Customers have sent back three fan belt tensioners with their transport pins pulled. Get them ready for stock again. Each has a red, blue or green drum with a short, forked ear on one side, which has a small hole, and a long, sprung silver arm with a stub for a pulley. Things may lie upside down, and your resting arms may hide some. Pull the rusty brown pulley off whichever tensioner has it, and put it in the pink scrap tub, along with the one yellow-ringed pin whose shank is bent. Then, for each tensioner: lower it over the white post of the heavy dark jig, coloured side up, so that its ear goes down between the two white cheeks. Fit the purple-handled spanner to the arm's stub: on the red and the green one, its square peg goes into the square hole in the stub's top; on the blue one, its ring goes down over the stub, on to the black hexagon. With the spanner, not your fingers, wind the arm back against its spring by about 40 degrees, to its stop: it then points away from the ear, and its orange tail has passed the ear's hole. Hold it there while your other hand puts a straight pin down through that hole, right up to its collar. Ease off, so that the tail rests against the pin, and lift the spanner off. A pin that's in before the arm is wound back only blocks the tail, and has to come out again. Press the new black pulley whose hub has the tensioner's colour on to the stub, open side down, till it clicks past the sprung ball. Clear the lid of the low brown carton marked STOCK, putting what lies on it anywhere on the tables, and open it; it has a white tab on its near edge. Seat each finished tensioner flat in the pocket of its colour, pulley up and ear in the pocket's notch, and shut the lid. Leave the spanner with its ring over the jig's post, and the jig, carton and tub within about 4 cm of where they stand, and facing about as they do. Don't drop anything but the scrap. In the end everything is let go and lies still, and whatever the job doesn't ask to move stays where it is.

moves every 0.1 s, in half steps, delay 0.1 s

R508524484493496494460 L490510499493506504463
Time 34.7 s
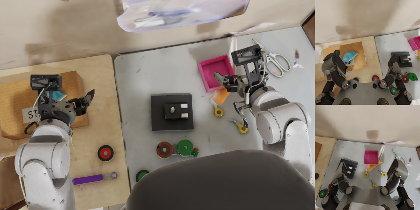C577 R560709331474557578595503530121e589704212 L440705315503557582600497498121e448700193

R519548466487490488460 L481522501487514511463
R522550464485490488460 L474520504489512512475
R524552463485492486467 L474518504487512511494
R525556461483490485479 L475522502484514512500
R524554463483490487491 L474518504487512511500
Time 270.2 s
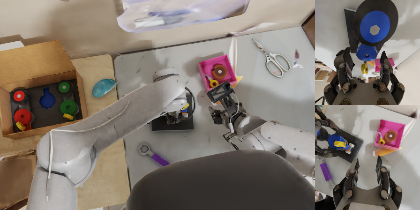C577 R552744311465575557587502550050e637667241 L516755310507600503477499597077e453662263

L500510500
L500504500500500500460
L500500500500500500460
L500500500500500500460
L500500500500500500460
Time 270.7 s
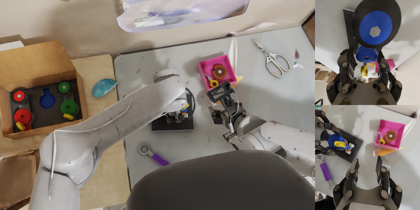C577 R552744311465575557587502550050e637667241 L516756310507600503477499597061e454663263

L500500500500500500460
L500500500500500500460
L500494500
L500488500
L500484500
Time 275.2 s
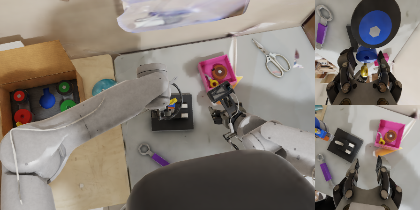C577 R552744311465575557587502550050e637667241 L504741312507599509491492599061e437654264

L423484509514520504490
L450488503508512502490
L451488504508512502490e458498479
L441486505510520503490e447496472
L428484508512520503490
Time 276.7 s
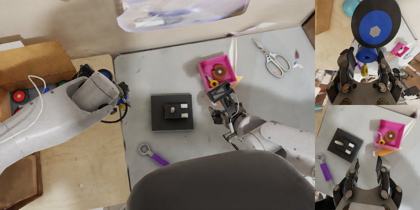C577 R552744311465575557587502550050e637667241 L472732316511596527576474560061e411638253

L484500500511614536490
L484500500511610536490
L485500500510604534490
R478510480494494492500 L489500501509588529490e528468513
R457518460489490487500 L487500503508574525490e517482506
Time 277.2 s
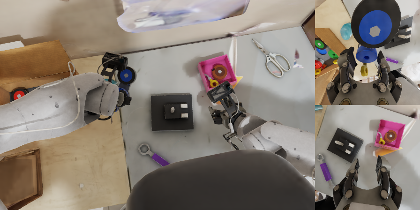C577 R552745310466576556586501550050e636667241 L471732316511596526594498466061e421619261

R438516453488488489500 L494502500505568520490
R438516453488488489500 L494502500507568520490
R440516451487488488500 L493500502509570521490
R440514451487488488500 L494500500507568520490
R445512459490488491500 L494500500508582525490e515490504
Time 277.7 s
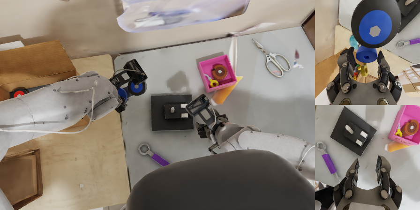C577 R541750298473586543581496558050e628674247 L471732317511596525551516416061e427613263

R451514465492490492500e459534514 L493500502509598529490e514490504
R457514466490490491500e460534512 L498502501509600529490
R454516461487492493500 L497500503509602529490
R461512469491492494500 L464500505505566522490
R465510474493492494500 L430500508500530515490e476496490
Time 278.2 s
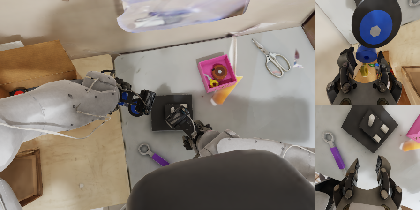C577 R530754289477592533575496566050e618681252 L471732317509597524465525410061e432609264

R470510480493494494500 L417500509497518512490e464502487
R471510478493494494500 L423502511496518509490
R471508478493492494500e467522502 L423502509497520510490
R471508478493492494500e467522500 L420500512499518510490
R473510478493496496500 L419500508497518510490
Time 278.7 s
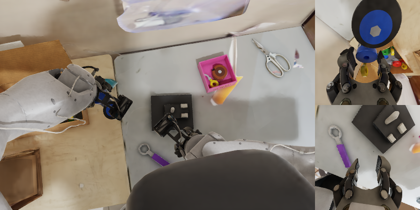C577 R524756283481595525571495570050e611685255 L454732319505598520444519420061e427608262

R476508481495496497500 L419500508496518509490
R481506485495496497500 L421500510495518511490
R481506485497496497500 L421500510497518512490e481508493
R479506484495494497500 L421500510497520510490e479510493
R480506482495494497500 L422504505496518507490
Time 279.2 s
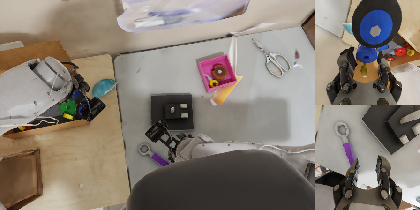C577 R519758278484597520568496573050e605687256 L435732321500599516428511431061e425609260

R481506485497496497500 L422502506496518509490
R482508483495496497500 L418502505493518511490
R481506485495496497500 L420502506494520509490
R481504487497496497500 L422508506494520509490
R481504487497496497500e478494519 L420514506494520509490
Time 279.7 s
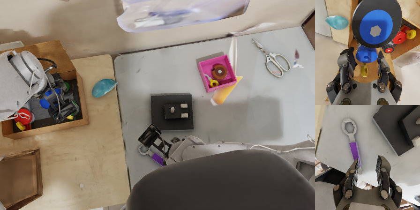C577 R515760274486598515565498576050e599689257 L417732323497599511416504446061e423612260

R485504488497496497500e480492520 L427514504494520509490
R484504492497494497500 L442534501493518504490
R483506487495494497500 L454556502493516502490
R486504490 L468548496495510503490
R486504490 L483546494
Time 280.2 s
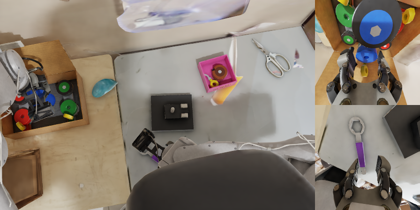C577 R511761271488599511562499578050e594688260 L404739324496600507408499460061e423623262

R487506488497498497500 L494546498
R487506486497496497500e481492518 L499548496
R490502491e489488520 L499528498
R494500500500498500500 L498522499
R492502498 L498524501
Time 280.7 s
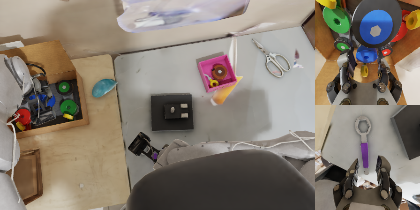C577 R509762269489599509561500579050e591687262 L402748324495600507408498461061e424631263

R493502496498498499500 L501526498
R493502494 L499522498
R495502495e488490513 L498518499e495522495
R495502495499498498500e488488515 L498516499
R496500501 L499516498
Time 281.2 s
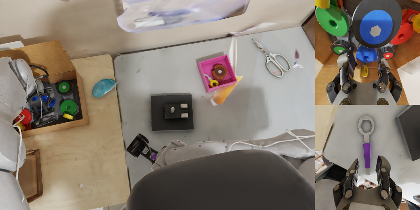C577 R508763267490599507560501580050e590687263 L403752324495600507408498461061e424637263

R494500498 L497516497
R497500497 L497512497
L499506498
hold
hold
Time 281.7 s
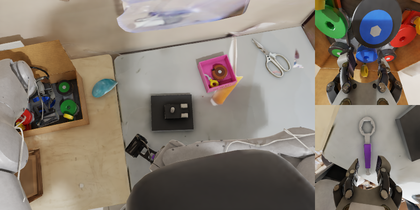C577 R507763267490599507560500580050e589686264 L402755324495600507408498461061e424639263

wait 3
L498508499
L498512499
L501510498498498499490
L502510499
L499512502
L500512500
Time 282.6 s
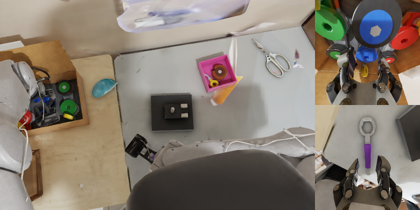C577 R507763267490599507559500580050e588686265 L402757324495600506408498460061e425642262

L501512498
L502512499500498500490
L502510501
L500510500
L500512500
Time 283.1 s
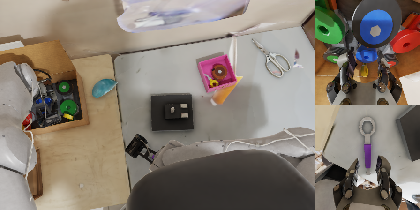C577 R507763267490599507560500580050e588686265 L402760323495600506409498459061e426646262

L500510500
L500512500
L499514498
L499512498
L499508498
